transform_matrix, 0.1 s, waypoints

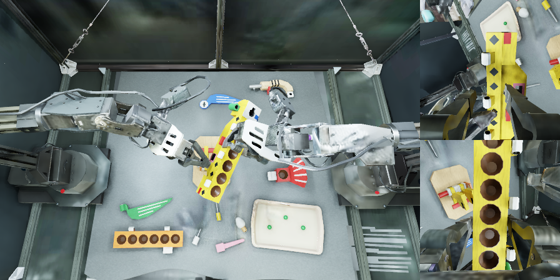R 20 -24 274, 18 60 -78, 18 76 63, 46. L -21 52 304, -21 -75 -62, 42 51 -75, 32. Camera -146 29 828, 32 1 -95, 1 -100 0
right matrix: -0.966 0.184 0.183 0.020 0.258 0.755 0.602 -0.024 -0.028 0.629 -0.777 0.274; gripper: 0.046
left matrix: -0.883 0.419 -0.213 -0.021 0.422 0.507 -0.751 0.052 -0.207 -0.753 -0.625 0.304; gripper: 0.032

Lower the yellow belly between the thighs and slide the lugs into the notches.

right matrix: -0.966 0.184 0.182 0.020 0.258 0.749 0.611 -0.024 -0.024 0.637 -0.771 0.274; gripper: 0.000
left matrix: -0.888 0.411 -0.204 -0.018 0.413 0.521 -0.747 0.055 -0.201 -0.748 -0.633 0.302
